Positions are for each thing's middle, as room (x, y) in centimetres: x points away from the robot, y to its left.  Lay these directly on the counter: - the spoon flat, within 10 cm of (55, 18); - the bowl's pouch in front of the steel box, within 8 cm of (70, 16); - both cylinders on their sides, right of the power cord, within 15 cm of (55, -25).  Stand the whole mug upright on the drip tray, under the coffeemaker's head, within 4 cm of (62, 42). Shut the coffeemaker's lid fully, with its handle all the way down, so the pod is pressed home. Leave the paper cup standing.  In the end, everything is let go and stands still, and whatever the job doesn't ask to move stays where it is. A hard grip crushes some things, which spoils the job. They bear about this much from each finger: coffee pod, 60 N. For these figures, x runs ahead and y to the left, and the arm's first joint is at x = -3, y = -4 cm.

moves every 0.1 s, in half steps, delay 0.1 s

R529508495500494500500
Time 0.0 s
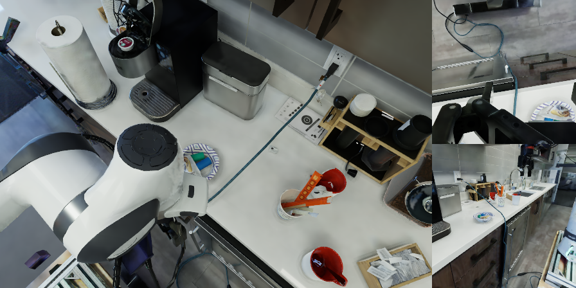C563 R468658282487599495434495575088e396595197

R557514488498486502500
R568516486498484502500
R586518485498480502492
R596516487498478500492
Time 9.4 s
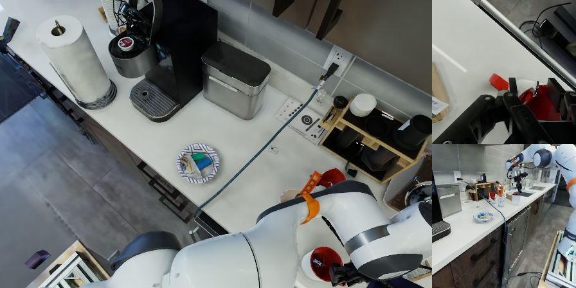C563 R582704252485595473401485501040e476626244

R502500500498500500460
R502500500498500500460
R502500500498500500462
R502500500498500500473
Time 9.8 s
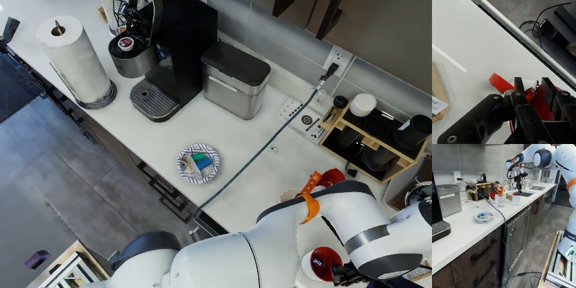C563 R582704252485595473401485500021e476626244

R502500498498500500484
R502500498498500500494
hold
hold
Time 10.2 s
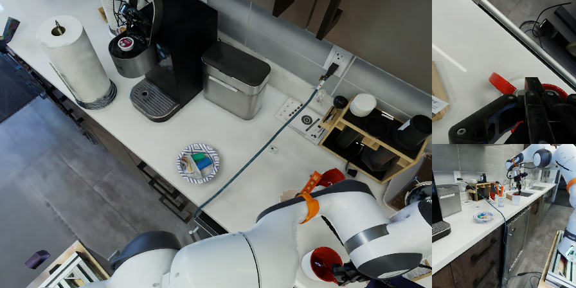C563 R582704252485595473401485500003e476626244

hold
hold
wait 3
R505474497500496498497
R505448493501492496497
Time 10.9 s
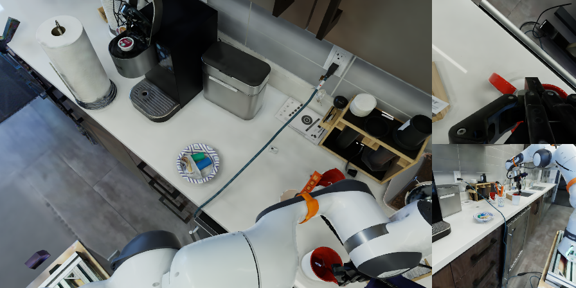C563 R583703252486595472401485500003e476626244

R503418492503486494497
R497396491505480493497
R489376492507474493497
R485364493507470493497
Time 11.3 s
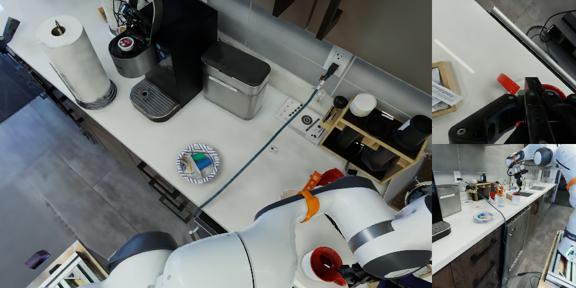C563 R586693251492595471401490495003e475624243

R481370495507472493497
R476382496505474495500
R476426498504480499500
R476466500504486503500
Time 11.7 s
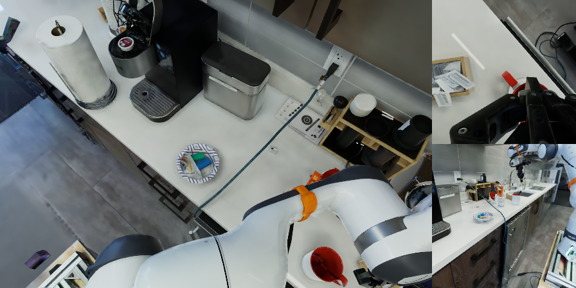C563 R587674250502596472401498484000e470617241

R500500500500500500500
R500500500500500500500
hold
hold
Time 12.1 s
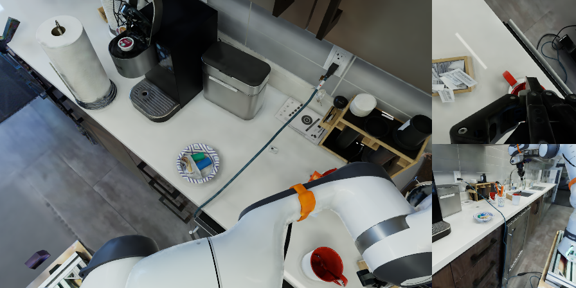C563 R587670250504596472402499482000e468615240

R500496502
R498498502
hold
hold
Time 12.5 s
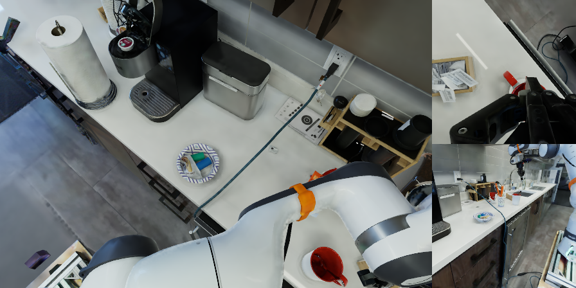C563 R587670250504596472402499482000e468615240

hold
R490522508498496498514
R483544515497492495509
R476564522493488493524
R463572524492486490514
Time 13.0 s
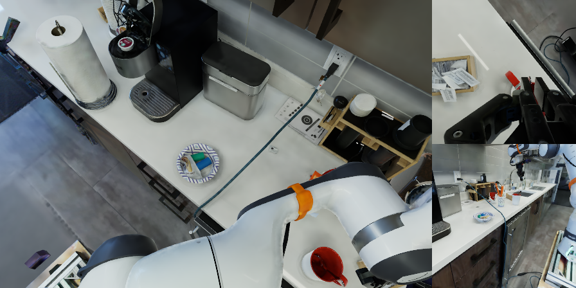C563 R588673251506596471402500480011e468615241

R458566521492486490514
R457548515495490493500
R458538509497492495514
R463530504499494496514
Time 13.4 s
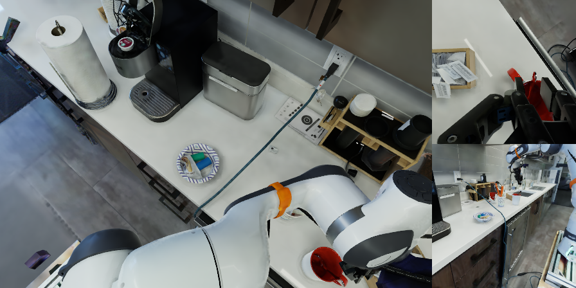C563 R586682255512593467404503474027e463611242

R467528500499494496512
R469524501499494496500
R471522501499496496500
R473520503
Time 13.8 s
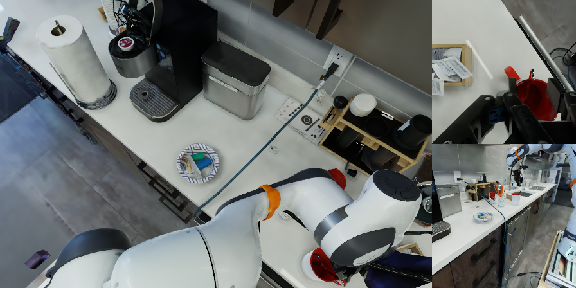C563 R584686255515593465405504471040e460609242

R475520504499496496500
R477520504499496496500
R480516500
R480510498
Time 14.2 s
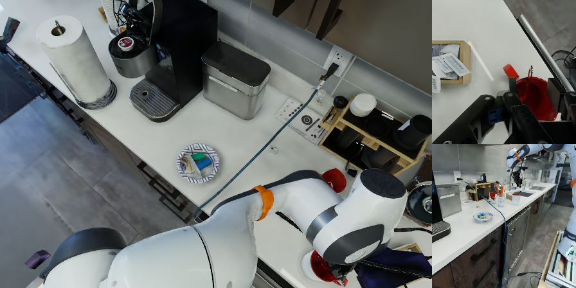C563 R582689256516592464405505469040e459608242

R482504497
R484502497
R484502497
R486502498
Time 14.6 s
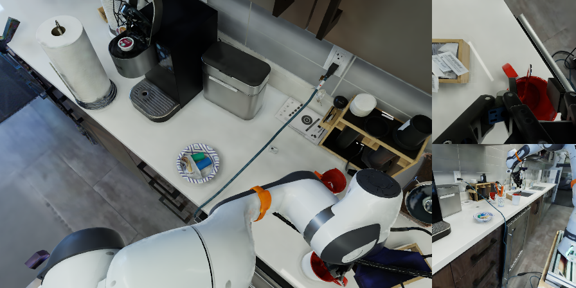C563 R582689257517592464405505468040e458608242

R486502498
R490500498
R494500497
hold
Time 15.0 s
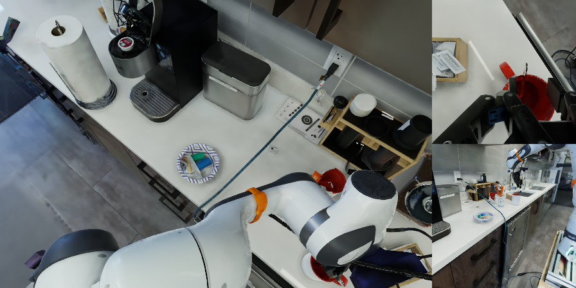C563 R580690256517592465405506468040e457606241

hold
R504500499
R504500499
R504500499
R504500501
R504500501
R504500501
R504500501
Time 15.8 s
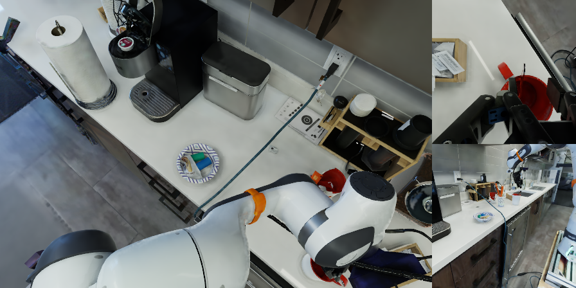C563 R580690256518592465405506468040e456606241

R504502501
R504502501
R504502501
R504502501
R504502501
R504500501
R504500501
R504498501
R504498501
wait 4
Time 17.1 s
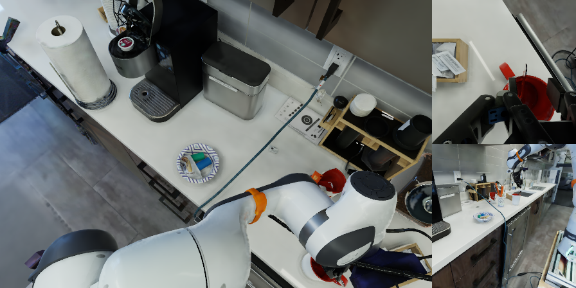C563 R580689256518592465405506468040e457606241

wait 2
R504522491500494500500
R509540485500490498500
R509544483500488498500
R506550479500490500500
R504546478502492500500
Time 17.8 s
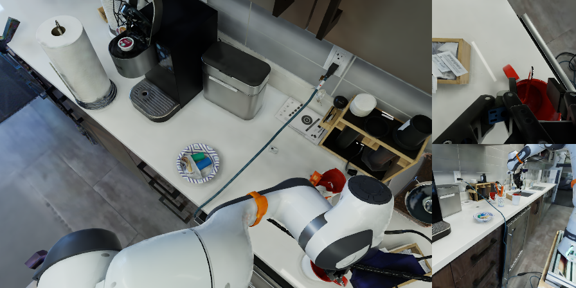C563 R582693255520592465406507466040e458607241

R502540480502494500500
R501534482
R499528486
R498524489
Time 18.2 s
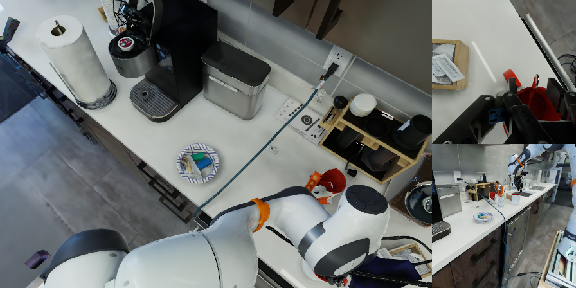C563 R584699253520591465407507465040e459608241

R496522489
R496522489
R496520487
R496518489
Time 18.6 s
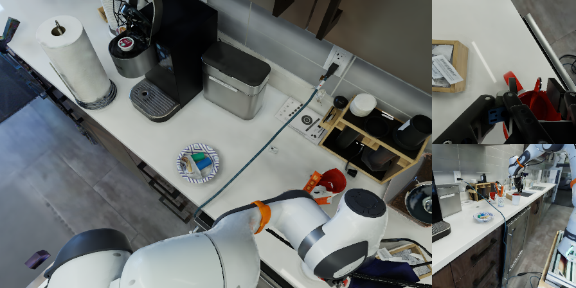C563 R584702252520591465407507465040e460609242

R496516489
R495514491
R495510493
R493508495
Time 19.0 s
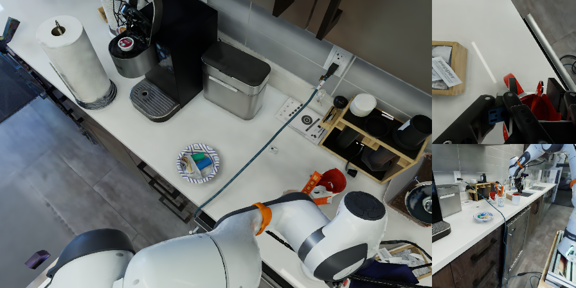C563 R585703251520591465407507465040e461609242

R493506495
R493506495
R493506495
R493504495
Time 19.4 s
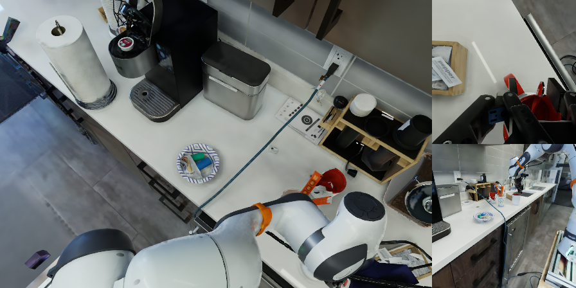C563 R585704251521591465407507464040e461609242

R492502497
R492498501
R491494503
R493494503
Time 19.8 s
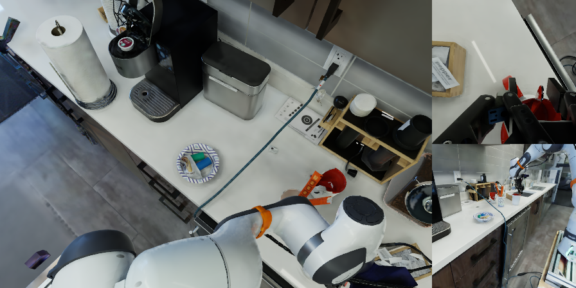C563 R584705250521592466407507463040e461609241

R495494503
hold
hold
hold
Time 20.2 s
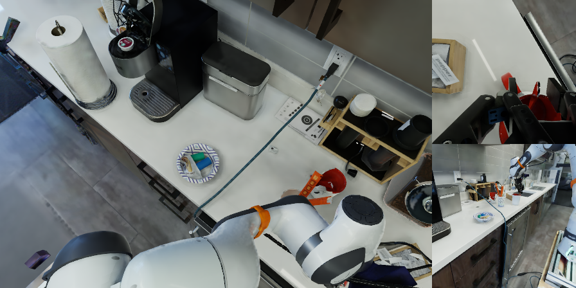C563 R584704251521592467407508463040e460608241

hold
R500502498498500500460
R502502498498500500460
R502502500500500500463
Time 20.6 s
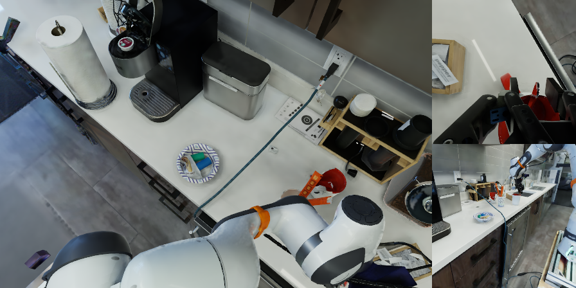C563 R584704251521592466407507463032e460608241

R502502500500502500474
R502502500500502500484
R502502500500502500494
hold
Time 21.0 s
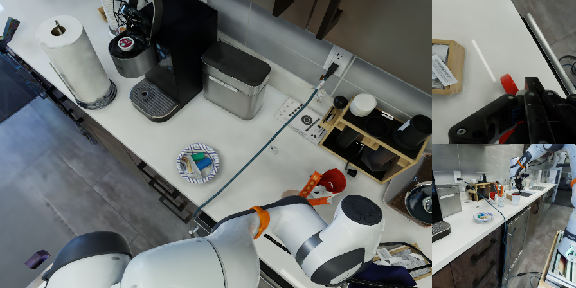C563 R584704251521592466407507463003e460608241

hold
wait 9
R502474498
R503448496
R503416494
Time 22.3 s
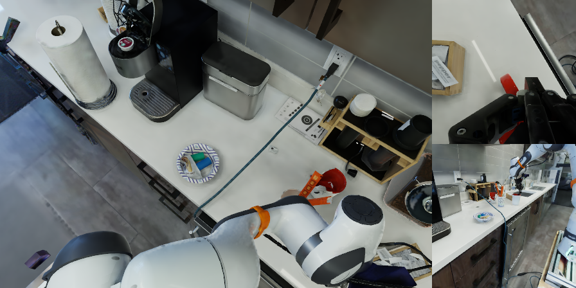C563 R584703250521592466407507464003e460608240

R499394494
R495376495
R492366497
R490368498501494504497
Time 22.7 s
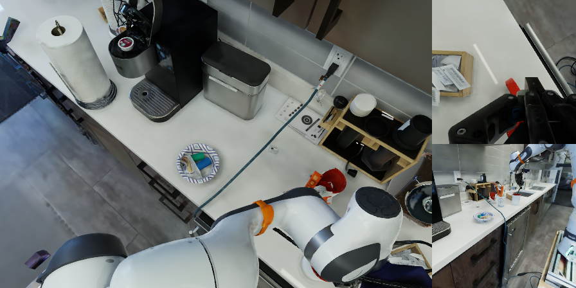C563 R585690250521591465406508466003e458607239

R490374500501494504497
R491414503501494504497
R491452505501494504497
R493482505501494504497
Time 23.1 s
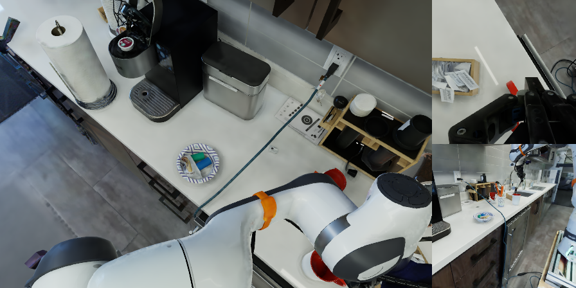C563 R585673249521591464406508466003e456605238

R491494505503494505497
R493496505503494505497
R493496505503494505497
R495494503
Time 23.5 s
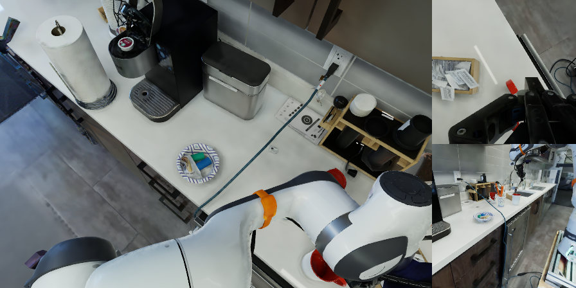C563 R585672249520591465407507465003e456605238

R496494501
R498494500
R498496500
R496498499
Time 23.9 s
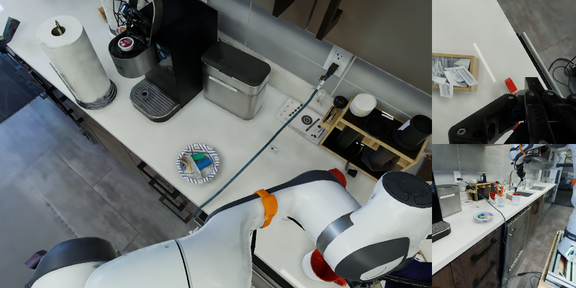C563 R584672250520592466407506463003e456605238

hold
hold
hold
hold
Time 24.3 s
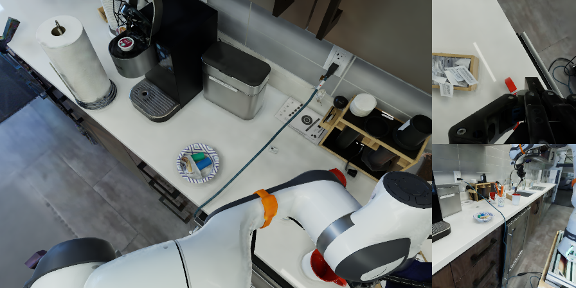C563 R584671250520592466407506463003e456605238

hold
R474496518504506499497
R451490536508510499497
R444488543510512500497
R430486551512514500497
R421488555512516500497
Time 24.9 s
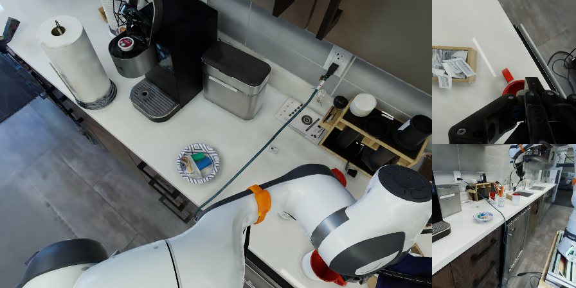C563 R580670254518593469406507466003e453603237

R415492558514518500497
R431496545510514500497
R429498544511514498497
R427500546511516498497
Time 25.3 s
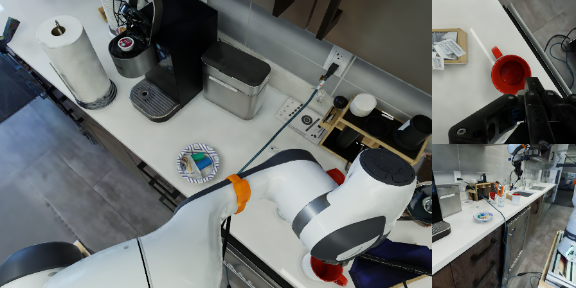C563 R570668263516595474404508472003e448600235

R420502553513518498497
R433502543510516500497
R431502543512516500497
R429504544514518500497
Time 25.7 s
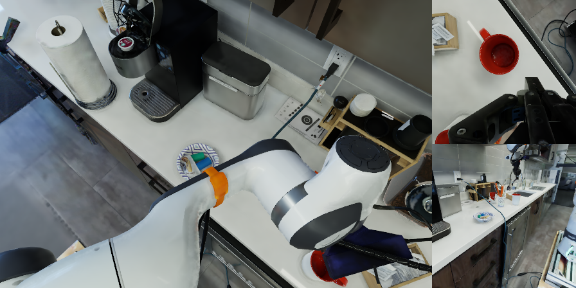C563 R560667270514596478403509478003e442597233

R422504551514520500497
R436504541512518500497
R431504543513516498497
R429506544513518498497
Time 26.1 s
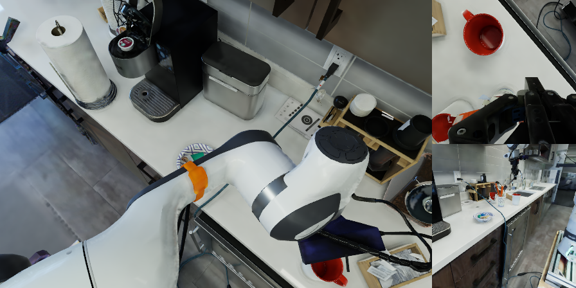C563 R551667278512598484402510485003e437595231

R424508551514520499497
R439506544513516498497
R439506546513516496497
R439508548515516497497
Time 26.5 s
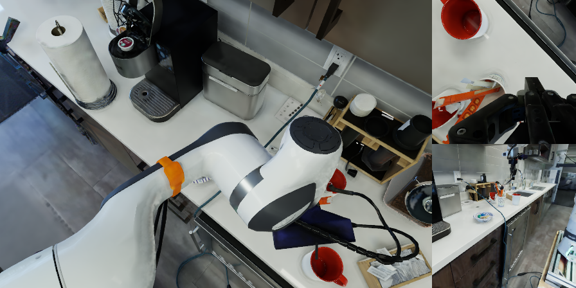C563 R540666285510599488401509492003e432593229

R433508555515518497497
R445508545513516496497
R445508547513516496497
R440508550515518497497
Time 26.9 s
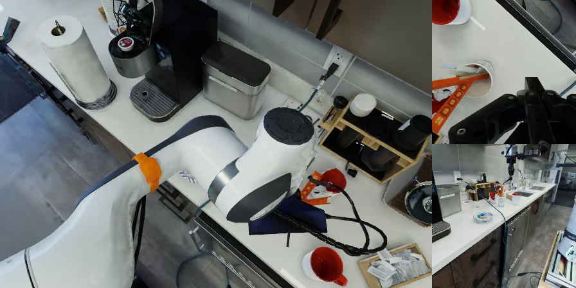C563 R530666292509599493400509499003e428592226

R433508557517518497497
R447506545515516497497
R445506547515516497497
R443506549515518497497
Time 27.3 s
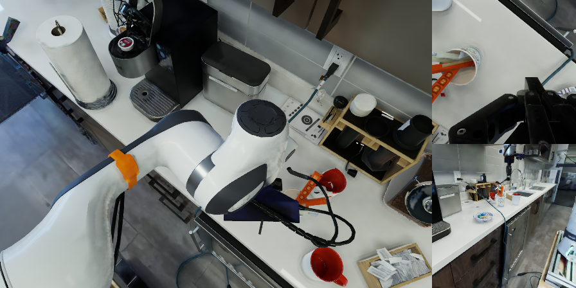C563 R521666300508600499400508506003e424591224

R435508556517520497497
R447508545515516497497
R445508547514516499497
R442506551516518499497
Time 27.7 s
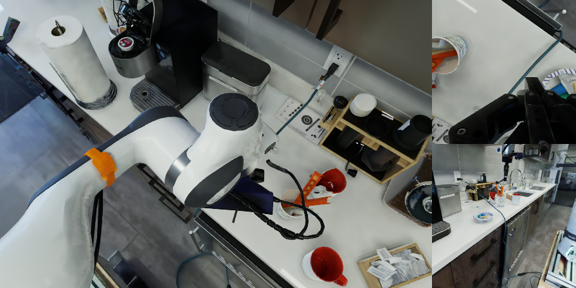C563 R512667307508600504401508512003e420590221

R435508557518520499497
R449508546514516499497
R445512545514516499497
R445518549517518497497
